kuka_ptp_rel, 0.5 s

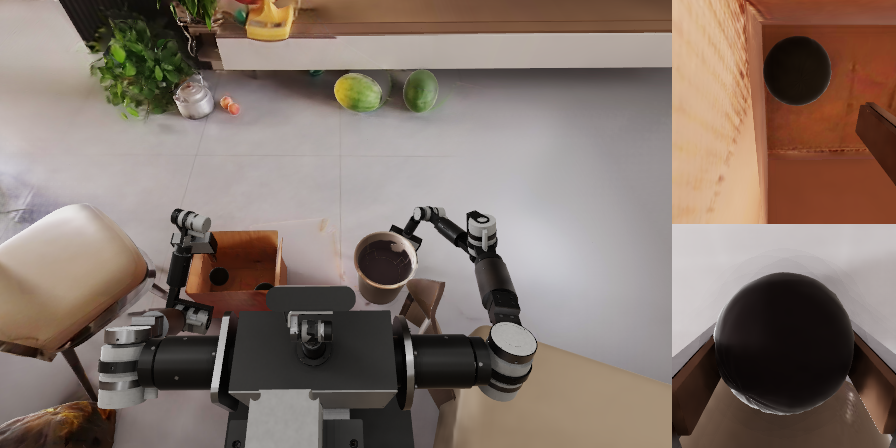R joints -24 80 -11 -28 111 67 37, 576 -306 31, -17 25 -95, -44 -89 -16, 49. L joints -114 -86 104 -107 -12 129 -20, 486 470 193, -1 -1 -100, 2 -100 1, 74. Camera -200 -38 1491, 55 -1 -84, -1 -100 1

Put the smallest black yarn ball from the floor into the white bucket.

R: PTP_REL {A1 5.66, A2 -4.40, A3 -0.87, A4 -8.02, A5 0.36, A6 2.41, A7 4.05}
R: GRIP(45.5)
